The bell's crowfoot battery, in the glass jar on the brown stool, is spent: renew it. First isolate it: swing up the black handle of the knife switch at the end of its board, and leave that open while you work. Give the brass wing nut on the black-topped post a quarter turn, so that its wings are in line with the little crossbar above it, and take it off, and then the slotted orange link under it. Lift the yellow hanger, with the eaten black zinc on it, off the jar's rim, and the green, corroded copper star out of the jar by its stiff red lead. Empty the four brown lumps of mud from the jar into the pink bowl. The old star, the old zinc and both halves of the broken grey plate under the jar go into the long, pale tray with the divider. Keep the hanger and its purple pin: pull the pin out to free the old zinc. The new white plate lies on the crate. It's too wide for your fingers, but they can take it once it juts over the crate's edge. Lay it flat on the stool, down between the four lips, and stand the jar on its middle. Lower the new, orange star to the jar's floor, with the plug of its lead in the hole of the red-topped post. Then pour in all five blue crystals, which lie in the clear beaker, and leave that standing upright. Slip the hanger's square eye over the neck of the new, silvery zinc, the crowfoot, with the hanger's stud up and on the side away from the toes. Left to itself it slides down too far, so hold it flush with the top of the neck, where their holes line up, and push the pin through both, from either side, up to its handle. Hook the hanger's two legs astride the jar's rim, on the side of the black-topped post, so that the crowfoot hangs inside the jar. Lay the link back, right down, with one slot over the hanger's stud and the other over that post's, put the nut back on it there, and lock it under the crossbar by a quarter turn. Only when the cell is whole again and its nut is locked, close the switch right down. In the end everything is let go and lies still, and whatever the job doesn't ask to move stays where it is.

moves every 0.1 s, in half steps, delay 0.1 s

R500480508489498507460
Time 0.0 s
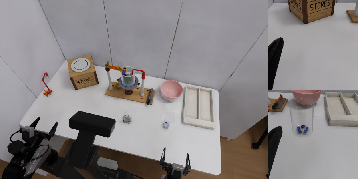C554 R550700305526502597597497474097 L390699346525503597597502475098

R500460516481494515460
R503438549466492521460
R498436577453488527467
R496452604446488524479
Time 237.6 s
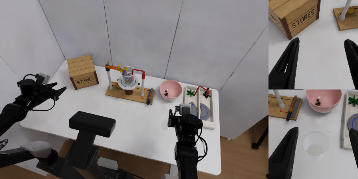C554 R552672343508542590600500491059 L407673381538542582591500458059

done
